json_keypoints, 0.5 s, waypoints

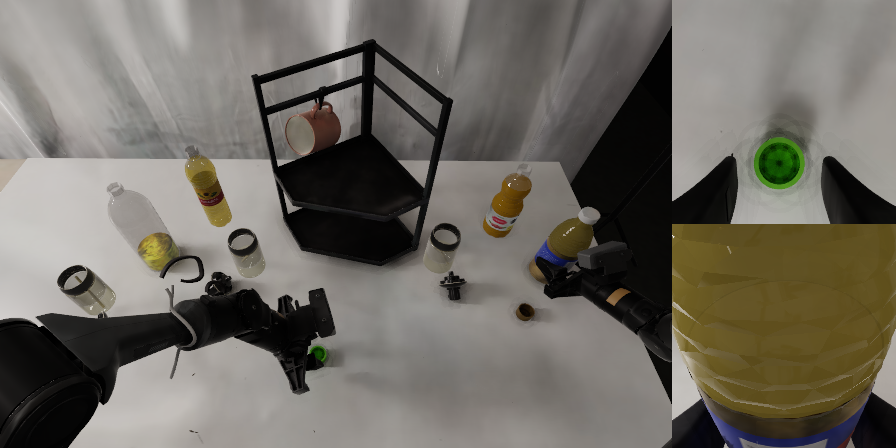R 440 -404 59, 86 34 -38, 37 -93 0, 64. L 242 73 39, 11 -40 -91, -96 -28 1, 50. Camera 2 1 717, 62 5 -79, 5 -100 -3
{"right": {"points": [337.0, -444.3, 105.3, 424.5, -364.5, 59.1, 455.4, -442.5, 59.2]}, "left": {"points": [229.1, 121.1, 147.7, 208.6, 62.9, 39.0, 276.0, 82.2, 38.5]}}

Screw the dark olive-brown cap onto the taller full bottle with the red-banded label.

{"right": {"points": [336.2, -444.1, 104.1, 430.7, -383.0, 57.1, 446.8, -423.7, 57.0]}, "left": {"points": [231.4, 114.0, 125.9, 210.7, 55.1, 17.4, 278.9, 75.1, 16.8]}}
